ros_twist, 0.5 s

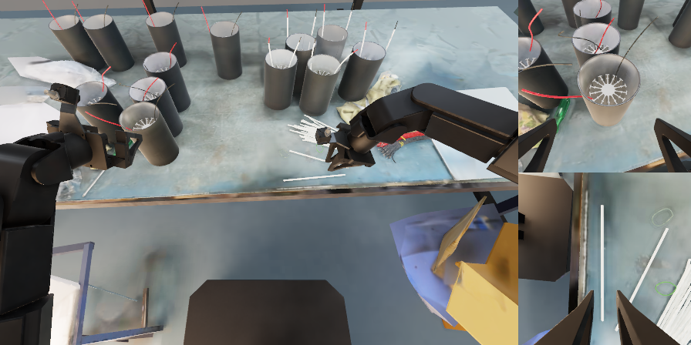R 519 -151 62, -3 38 -92, 99 10 1, 22. L 520 325 173, 80 -16 -58, -20 -98 0, 99. Base. Camera 217 24 547, 50 1 -87, 0 -100 -1

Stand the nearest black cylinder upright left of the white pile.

right_twist: {linear: {x: 0.001, y: -0.001, z: -0.005}, angular: {x: 0.00, y: 0.00, z: 0.00}}
right_gripper: {position: 0.022}
left_twist: {linear: {x: 0.008, y: -0.002, z: -0.005}, angular: {x: -0.01, y: 0.00, z: 0.00}}
left_gripper: {position: 0.099}
cmd_vel: {linear: {x: 0.000, y: 0.000}, angular: {z: 0.000}}
